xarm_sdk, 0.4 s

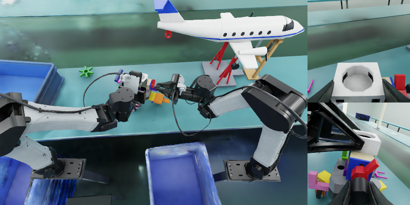R 310 -19 150, 26 96 0, 94 -26 22, 20. L 319 63 184, 94 -28 -18, -29 -96 1, 48. Camera -85 -3 714, 49 1 -87, 1 -100 -1
right.set_servo_cartesian([310.4, -19.4, 150.1, 90.9, -77.4, 163.8])
right.set_gripper_position(172)
left.set_servo_cartesian([318.7, 62.6, 183.8, 178.0, -79.5, -14.7])
left.set_gripper_position(416)

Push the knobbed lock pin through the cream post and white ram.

right.set_servo_cartesian([309.4, -16.4, 150.4, 269.7, -63.6, -14.6])
right.set_gripper_position(73)
left.set_servo_cartesian([318.8, 62.7, 183.9, 177.2, -79.5, -14.0])
left.set_gripper_position(398)
